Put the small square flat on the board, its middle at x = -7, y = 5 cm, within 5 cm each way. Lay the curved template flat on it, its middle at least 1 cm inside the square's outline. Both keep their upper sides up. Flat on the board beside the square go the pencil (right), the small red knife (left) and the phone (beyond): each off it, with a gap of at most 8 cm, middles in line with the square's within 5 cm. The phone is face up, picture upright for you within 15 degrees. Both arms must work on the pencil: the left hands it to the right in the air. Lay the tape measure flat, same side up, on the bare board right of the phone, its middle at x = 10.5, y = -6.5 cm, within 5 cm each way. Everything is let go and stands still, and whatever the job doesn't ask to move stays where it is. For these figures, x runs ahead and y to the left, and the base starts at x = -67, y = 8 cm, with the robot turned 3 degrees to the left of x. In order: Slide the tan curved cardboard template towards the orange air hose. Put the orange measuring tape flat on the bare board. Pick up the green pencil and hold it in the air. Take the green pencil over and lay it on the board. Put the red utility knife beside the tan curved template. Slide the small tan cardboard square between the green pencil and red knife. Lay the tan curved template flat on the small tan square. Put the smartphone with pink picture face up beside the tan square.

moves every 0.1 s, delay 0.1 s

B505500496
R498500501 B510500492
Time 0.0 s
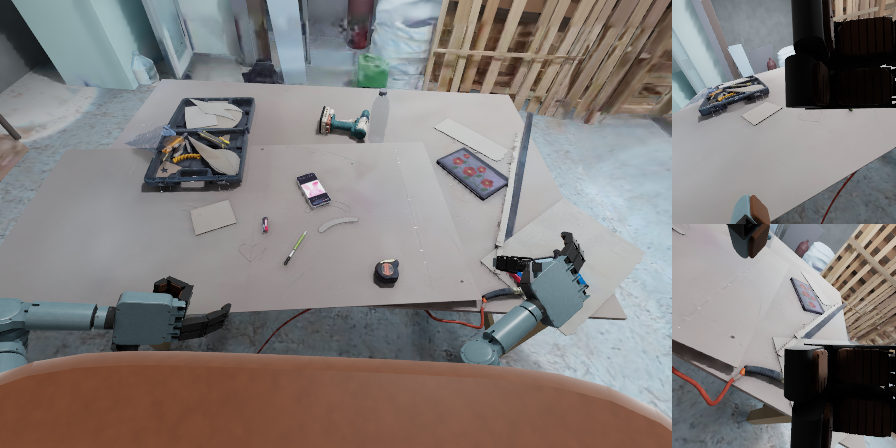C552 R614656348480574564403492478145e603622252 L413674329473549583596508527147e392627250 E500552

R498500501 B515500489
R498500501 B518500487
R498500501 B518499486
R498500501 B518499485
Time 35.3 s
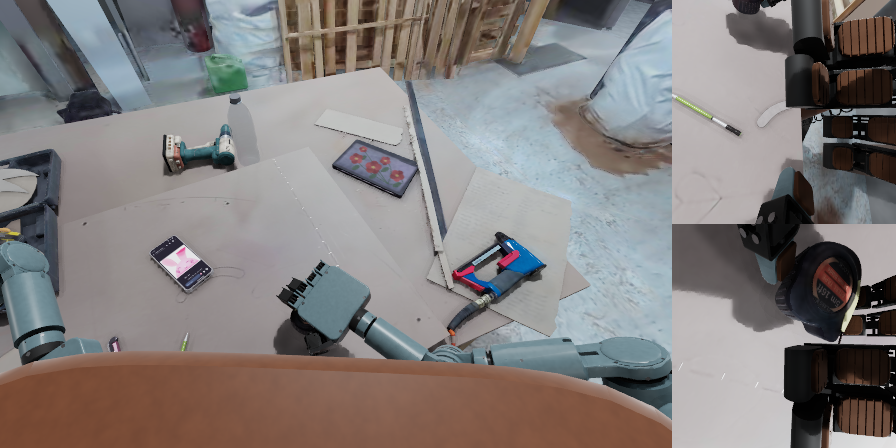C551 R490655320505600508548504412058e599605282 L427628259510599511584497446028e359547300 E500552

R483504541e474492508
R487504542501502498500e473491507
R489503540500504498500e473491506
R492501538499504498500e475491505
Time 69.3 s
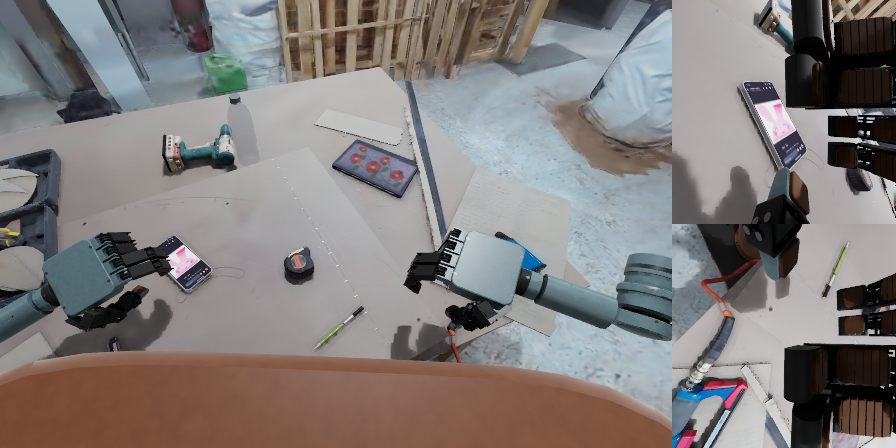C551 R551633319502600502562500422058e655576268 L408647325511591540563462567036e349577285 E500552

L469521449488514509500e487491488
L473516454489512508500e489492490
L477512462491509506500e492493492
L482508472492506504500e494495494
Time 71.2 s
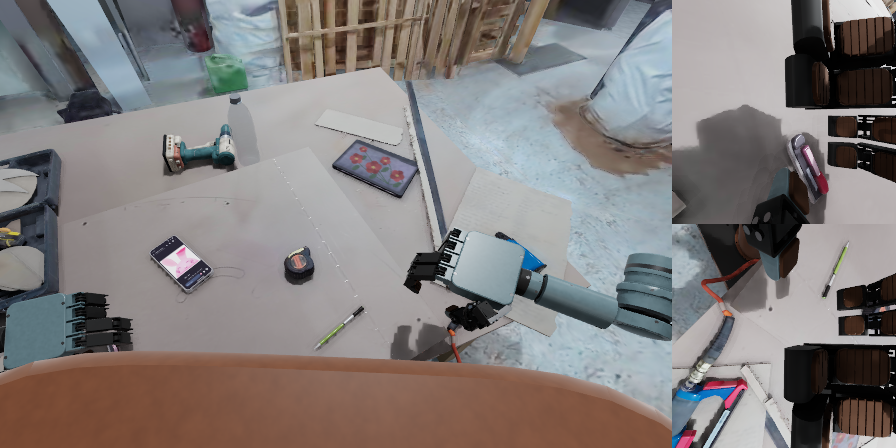C551 R551633319502600502562500422058e655576268 L392663302503598520579486560036e346580279 E500552

L500510500
L501505499500499500492
L500504499500499500492
L500504499499500500491
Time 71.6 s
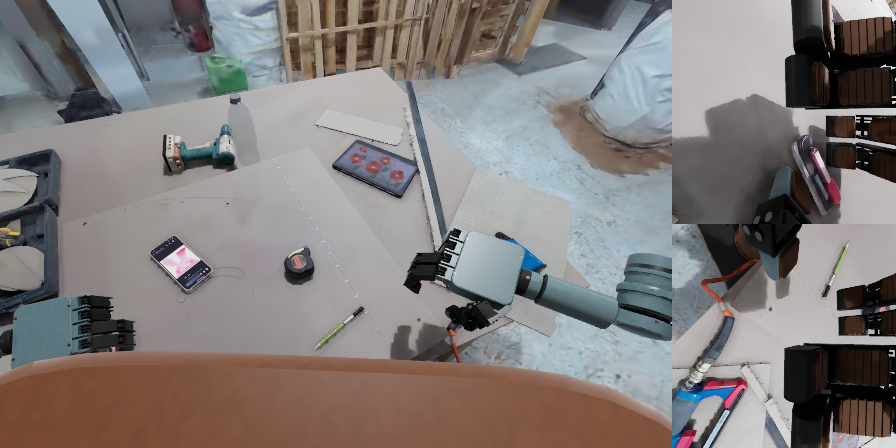C551 R551633319502600502562500422058e655576268 L393666302503598520578486560028e347583279 E500552

L500504500500500500493
L500503500500500500487
L500502499500500500489
hold
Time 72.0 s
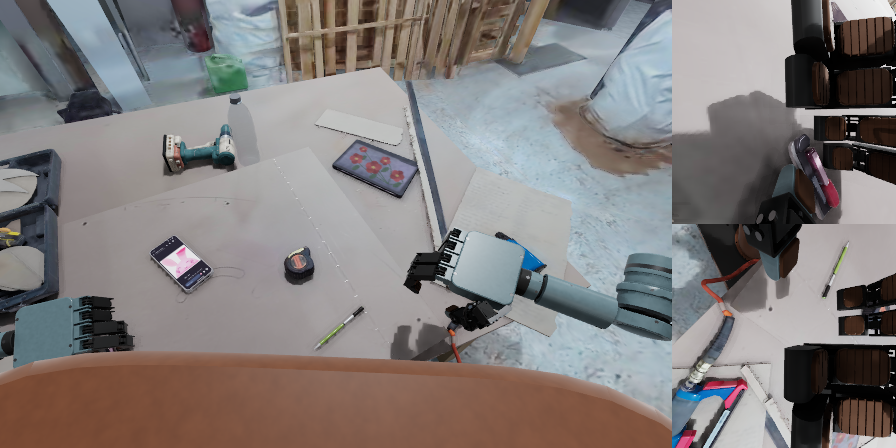C551 R551633319502600502562500422058e655576268 L393666302503598520578485560014e348584279 E500552

hold
hold
hold
L500492500
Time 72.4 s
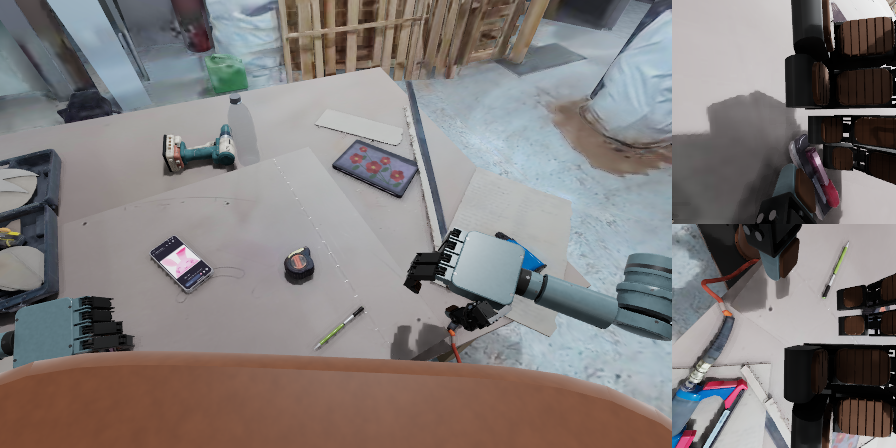C551 R551633319502600502562500422058e655576268 L393666302503598520578485561014e347582279 E500552

L500483500
L513471495
L526461489
L516474494
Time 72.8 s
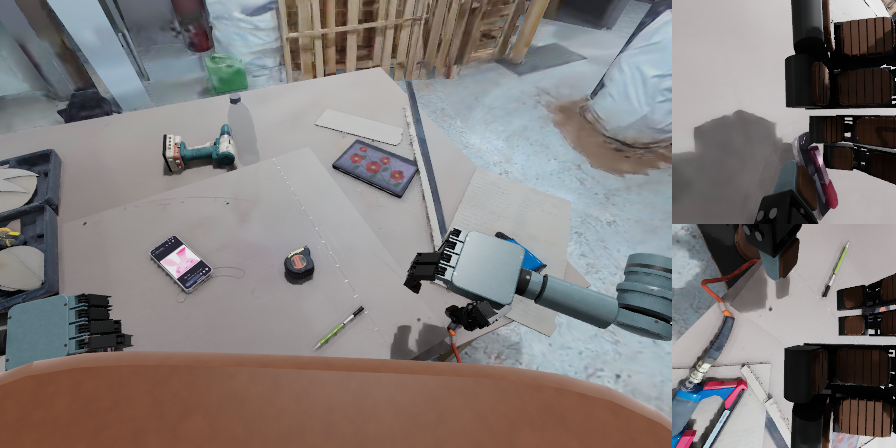C551 R551633319502600502562500422058e655576268 L399655299502598520579486560013e343574279 E500552

L503494500
hold
hold
L503501500e501503500
L510501499502499497500e502507501
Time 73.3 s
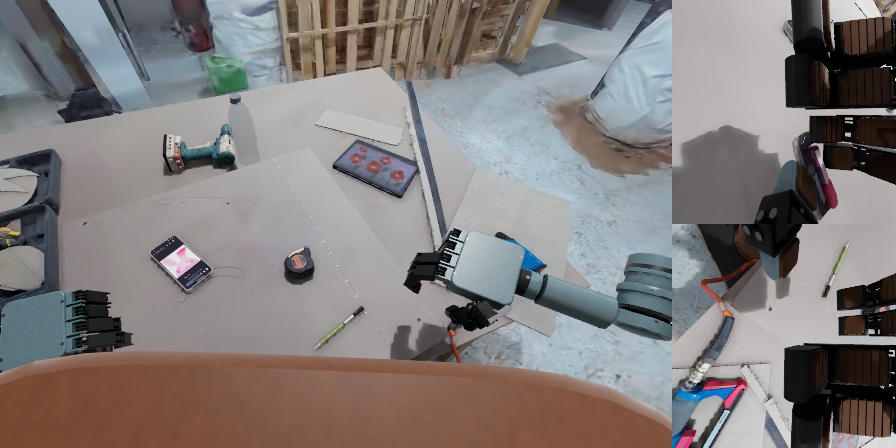C551 R551633319502600502562500422058e655576268 L400653299502598520578486560013e341569279 E500552

L519500499503497494500e504515501
L528501498503496493500e506519500
L534500498505494491500e508525499
L538499497505491489500e510530497
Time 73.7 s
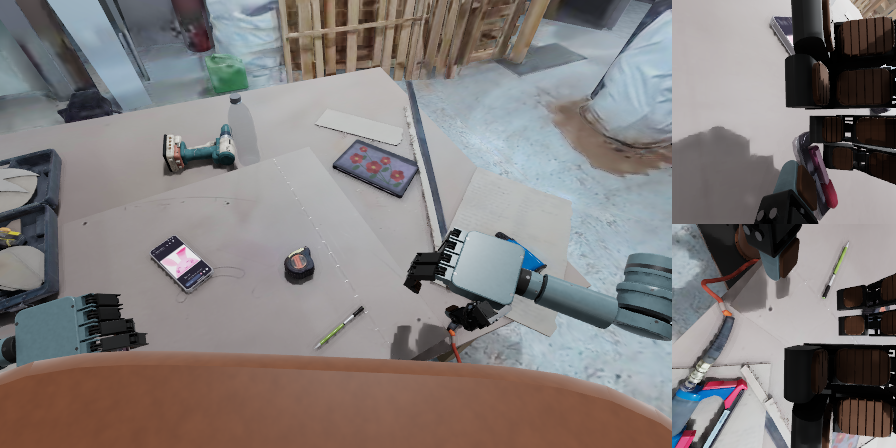C551 R551633319502600502562500422058e655576268 L409653299510596526573475563013e343575279 E500552

L539499495504488489500e512534494
L538498495503485490500e513536490
L535498494502483491500e514537486
L529499494501480492500e516538482
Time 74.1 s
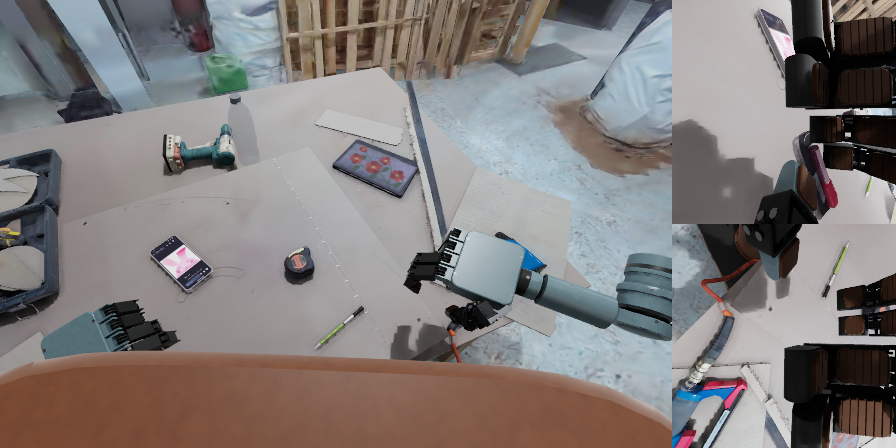C551 R551633319502600502562500422058e655576268 L427651298517591538551459575013e349591274 E500552

L524500493498478493500e518538478
L518503491496477496500e518535475
L511506489493476499500e518532472
L506509486491477501500e518529470
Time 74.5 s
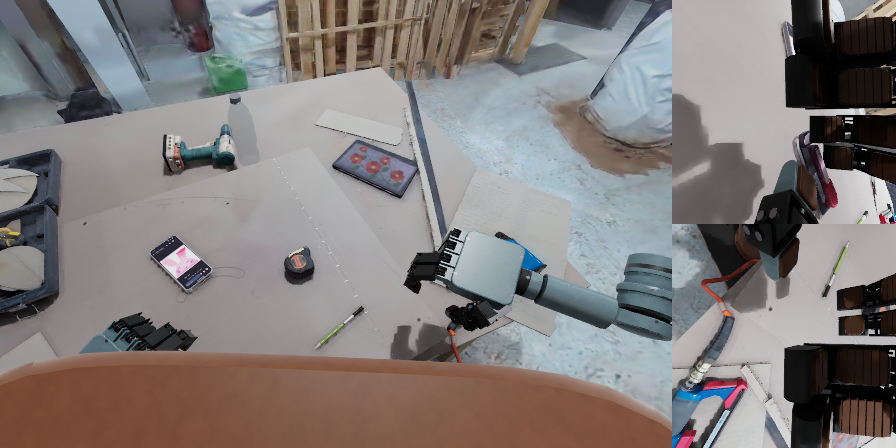C551 R551633319502600502562500422058e655576268 L434652295507592539518460590013e356605264 E500552

L502511483490479502500e518525469
L499512481488480503500e517521469
L497512480488483504500e515517471
L496511481489486505500e513513475
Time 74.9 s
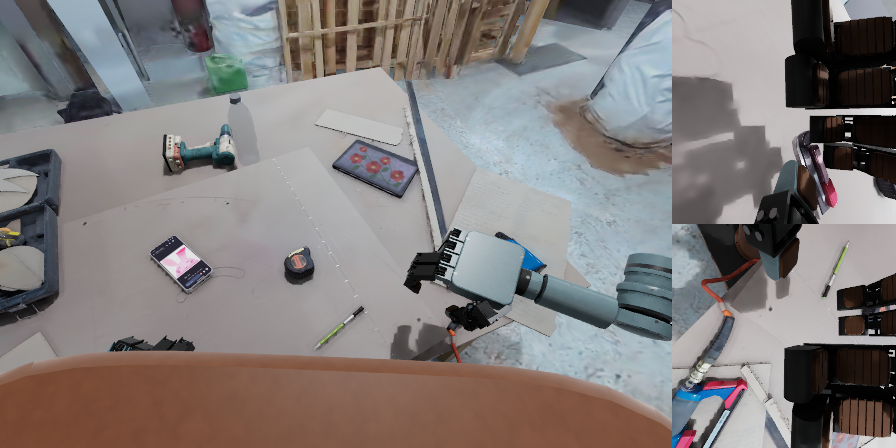C551 R551633319502600502562500422058e655576268 L433657288491597524492475596013e363614252 E500552

L496510483490489504500e511510479
L498507486493492502500e508507484
L498504491496496501500e505504491
L499502497e501502497
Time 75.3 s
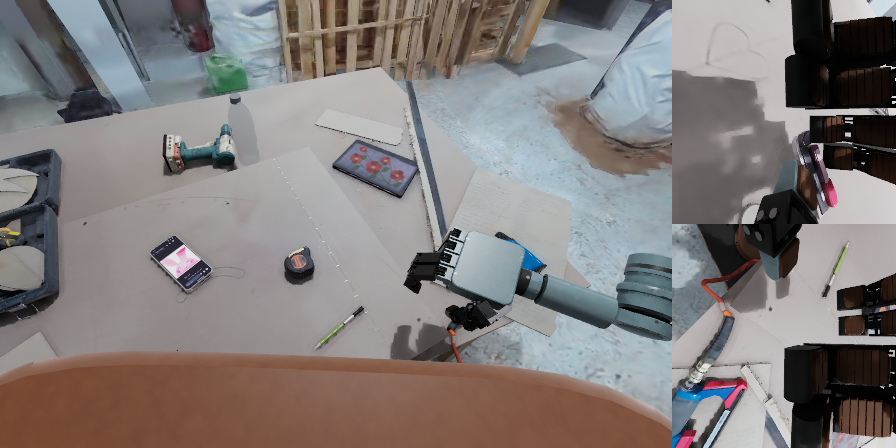C551 R551633319502600502562500422058e655576268 L431659283484598513481484597013e367617245 E500552

hold
hold
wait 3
L500507499
L501513499
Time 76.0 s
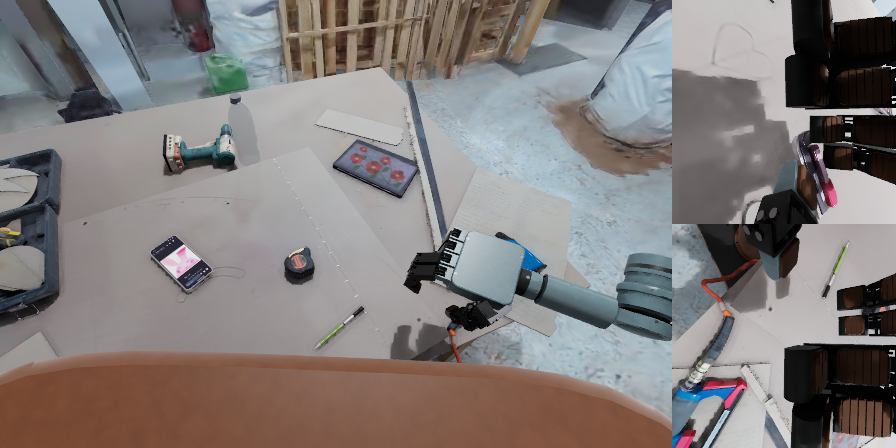C551 R551633319502600502562500422058e655576268 L431660282484598511480486597013e367618244 E500552

L501514500500499501500e512506511
L500513500e514506515
L501509502
L500506501
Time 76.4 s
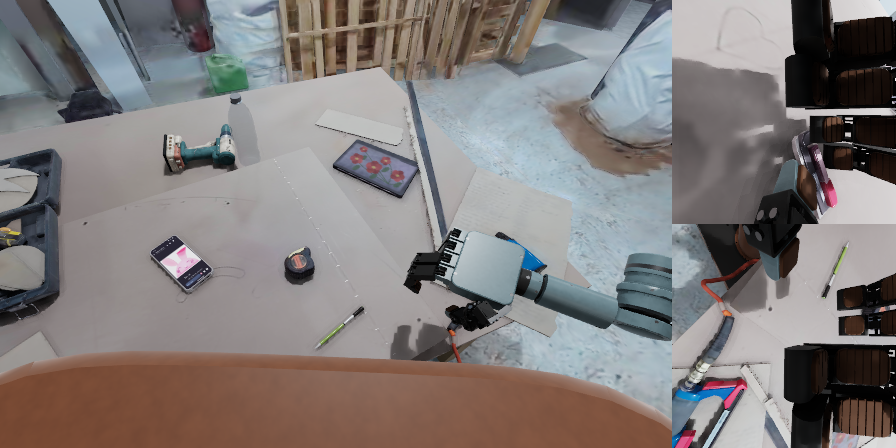C551 R551633319502600502562500422058e655576268 L431665282483598511479486597013e371619247 E500552

L500504500500500500514
L500502500500500500514e504502506
Le504502506
hold
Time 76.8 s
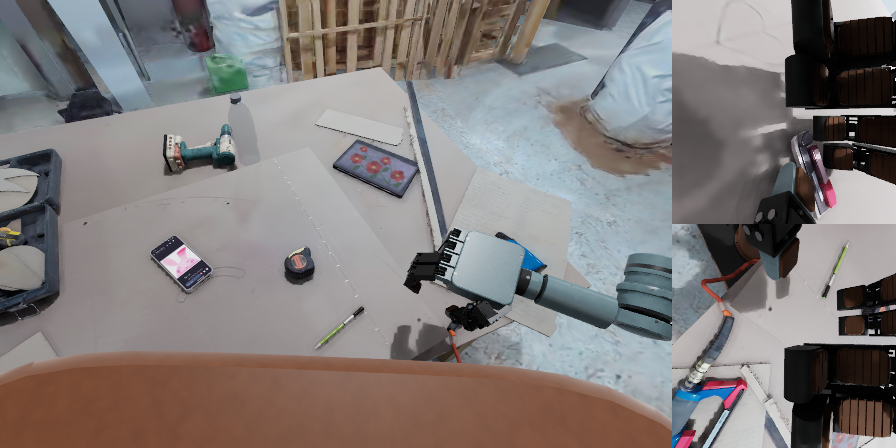C551 R551633319502600502562500422058e655576268 L431666282484598511479486597018e372620248 E500552

hold
hold
L500494500500500500512
L500487500500500500512
